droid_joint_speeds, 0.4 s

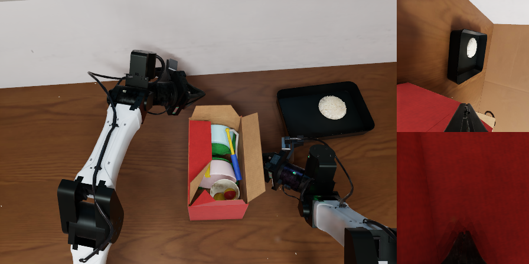R joints -4 97 36 32 -54 67, 388 -148 130, 60 75 -27, -17 -22 -96, 0. L joints -17 140 132 -36 49 -54, 554 -33 199, 27 -84 -47, 13 -45 89, 0. Camera 69 3 896, 47 -3 -88, -8 -100 -1

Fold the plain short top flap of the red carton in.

[-0.02, -0.02, 0.00, -0.02, 0.00, -0.02, 1.00, -0.11, -0.53, -0.90, 0.44, -0.08, -0.11, 1.00]
